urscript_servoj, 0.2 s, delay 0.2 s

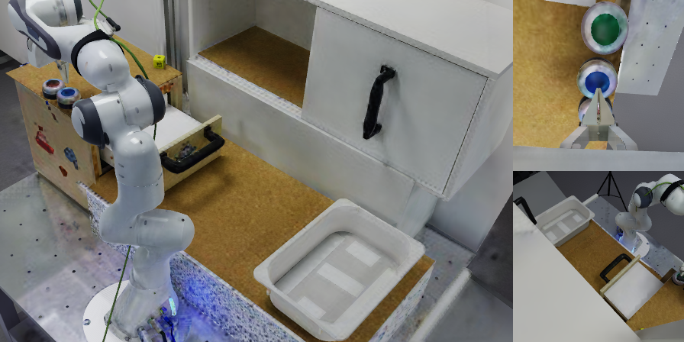R joints 34 1 38 -89 0 89 23, 163 526 316, -2 0 -100, -99 -10 2, 0. Camera -630 -853 1284, 59 47 -66, 65 -76 5
servoj([0.6014, 0.0176, 0.6674, -1.5475, 0.0084, 1.5460, 0.4046])
rq_move(255)

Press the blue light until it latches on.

servoj([0.6042, -0.0004, 0.6699, -1.6440, -0.0021, 1.6316, 0.4237])
